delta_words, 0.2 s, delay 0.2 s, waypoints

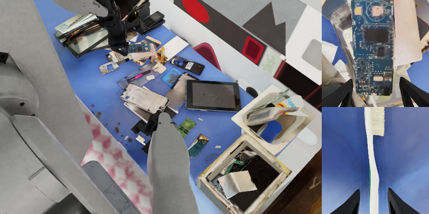R 0 923 374, -3 100 3, 64 0 76, 37. L -141 892 808, 22 98 1, 12 -2 -99, 61. Camera 939, 0 86 52, 100 0 0

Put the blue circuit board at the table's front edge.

R down 1 tipleft 1 close 37 L right 0 tipaway 0 close 42
